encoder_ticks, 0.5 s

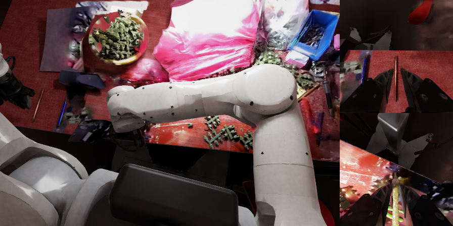R joints -7 -99 -19 -96 -15 -14 72, 202 157 59, -1 0 -100, -53 85 0, 14. L joints 141 39 -60 -77 69 -40 35, 173 576 63, -35 -3 -94, -10 99 1, 17. Camera 95 13 810, 24 6 -97, 25 -97 0
1965,923,1834,959,1883,1883,2867,14,3656,2495,1368,1171,2836,1598,2446,17

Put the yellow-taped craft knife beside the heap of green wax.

1976,943,1842,939,1891,1884,2871,0,3636,2506,1378,1152,2831,1592,2441,18
